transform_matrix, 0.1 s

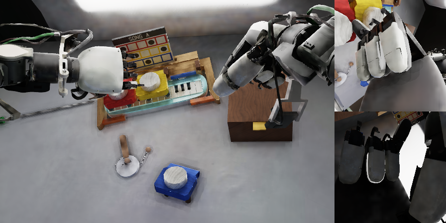R 456 -96 190, -7 98 -18, -92 1 40, 24, tips 39 100 69, 42 49 74, 22 76 5, 36 77 -8, 48 76 -26. L 536 166 77, 0 -3 -100, 29 -96 3, 42, tips 37 -100 66, 37 -31 69, 23 -70 6, 37 -68 -8, 51 -65 -21. Camera 6 -211 719, 56 29 -77, 20 -96 -22
right matrix: -0.391 -0.918 -0.072 0.456 -0.194 0.006 0.981 -0.096 -0.900 0.397 -0.180 0.190; gripper: 0.024; thumb: 0.039 0.100 0.069; index: 0.042 0.049 0.074; middle: 0.022 0.076 0.005; ring: 0.036 0.077 -0.008; little: 0.048 0.076 -0.026
left matrix: 0.957 0.290 0.001 0.536 0.290 -0.956 -0.030 0.166 -0.008 0.029 -1.000 0.077; gripper: 0.042; thumb: 0.037 -0.100 0.066; index: 0.037 -0.031 0.069; middle: 0.023 -0.070 0.006; ring: 0.037 -0.068 -0.008; little: 0.051 -0.065 -0.021

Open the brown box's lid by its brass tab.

right matrix: -0.391 -0.918 -0.073 0.456 -0.195 0.005 0.981 -0.096 -0.900 0.397 -0.181 0.190; gripper: 0.031; thumb: 0.039 0.099 0.069
left matrix: 0.957 0.291 0.002 0.539 0.291 -0.957 -0.016 0.165 -0.002 0.016 -1.000 0.073; gripper: 0.000
